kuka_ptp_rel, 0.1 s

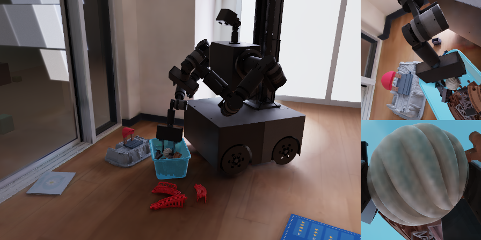R joints 145 -111 -6 35 60 -58 9, 410 -34 86, 14 12 -98, -82 58 -5, 60. L joints -142 -74 120 -94 -94 94 85, 380 139 527, -22 -81 -55, -64 54 -55, 86. Camera 944 1683 950, -32 -88 -34, -94 34 0

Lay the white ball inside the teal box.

R: PTP_REL {A1 -0.40, A2 -1.10, A3 -0.42, A4 -2.66, A5 0.84, A6 1.05, A7 -1.43}
R: GRIP(55.1)
L: GRIP(86.0)
